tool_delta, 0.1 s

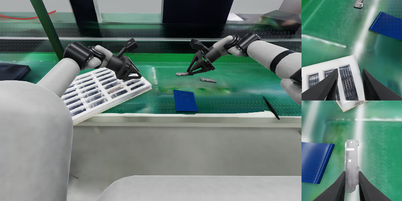R 180 388 561, -70 71 -7, -9 1 100, 18. L -52 365 512, 74 62 26, 34 -2 -94, 35. Base. Camera 457, 0 72 70, 100 -1 0

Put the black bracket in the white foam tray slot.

R519499514503500497496 L519501518495502504501 B500500500
